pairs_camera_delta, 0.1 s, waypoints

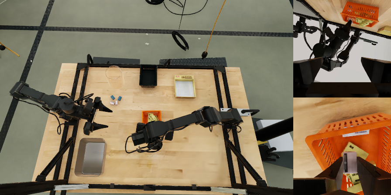R 44 176 947, 4 10 99, -98 -17 5, 16. L -185 102 836, 96 24 12, 12 -78 62, 80. Camera 1009, 0 -40 -92

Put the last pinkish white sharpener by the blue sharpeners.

R: position x=+2 y=-10 z=-22 rotation rx=+0.3 ry=+0.0 rz=+0.1 grip=-16 | L: position x=+0 y=-1 z=-1 rotation rx=+0.3 ry=-0.8 rz=-0.4
